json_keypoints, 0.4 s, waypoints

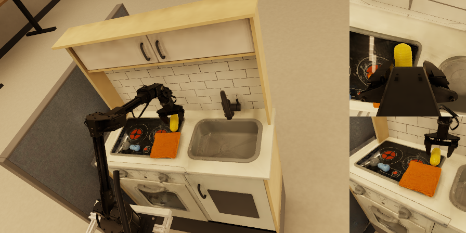R 402 -51 40, 3 0 -100, 20 -98 1, 56. Camera -212 -495 748, 60 43 -68, 26 -90 -34
{"arm": {"points": [398.8, -50.2, 160.2, 394.5, -13.5, 40.0, 409.4, -87.6, 40.6]}}

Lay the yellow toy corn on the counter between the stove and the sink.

{"arm": {"points": [399.2, -48.0, 140.8, 396.9, -30.3, 20.7, 404.3, -66.9, 21.0]}}
